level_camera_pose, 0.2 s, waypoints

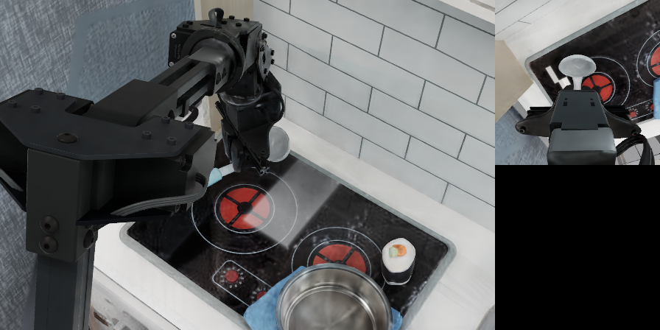R -6 548 442, -1 100 1, 45 1 -89, 12. Camera 596, 0 79 62, 100 0 0
R499637361499600501545501411012

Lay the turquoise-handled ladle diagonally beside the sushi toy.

R507637358499600501536501407009
